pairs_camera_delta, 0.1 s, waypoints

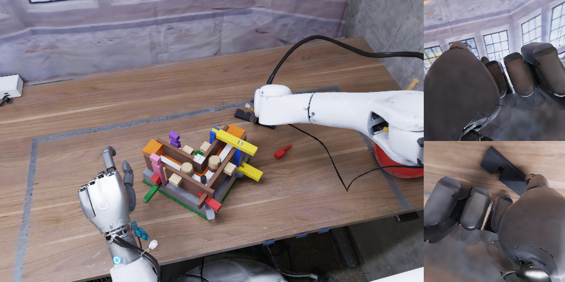R 147 -85 1093, 0 56 83, -41 75 -51, 38, tips -34 -134 248, -32 -182 251, -8 -135 151, 11 -139 143, 32 -146 135. L -208 41 751, -10 -57 82, -56 -65 -52, 25, tips -21 150 239, -20 182 240, 0 141 147, 18 144 139, 35 150 128. Camera 883, 0 -56 -83

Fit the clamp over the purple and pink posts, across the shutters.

R: position x=+0 y=+9 z=+13 rotation rx=-0.1 ry=+0.1 rz=-0.1 grip=+2 thumb thumb_x=+0 thumb_y=-1 thumb_z=+0 index index_x=+0 index_y=+1 index_z=+0 middle middle_x=+0 middle_y=+0 middle_z=+0 | L: position x=+0 y=-1 z=+0 rotation rx=+0.0 ry=+0.0 rz=+0.0 grip=-1 thumb thumb_x=+0 thumb_y=+0 thumb_z=+0 index index_x=+0 index_y=+0 index_z=+0 ring ring_x=+0 ring_y=+0 ring_z=+0
